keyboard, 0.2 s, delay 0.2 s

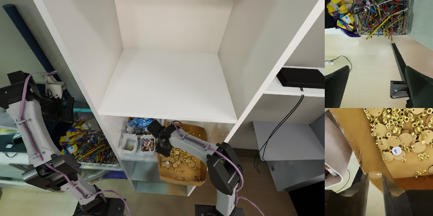R 14 796 348, 1 97 26, 89 11 -45, 20. L -423 548 395, 0 86 51, 100 3 -6, 87. Camera 899, 1 77 64, 100 -2 0

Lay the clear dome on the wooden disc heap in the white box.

R> a11 r14 w25 i6 q2 l3 x7
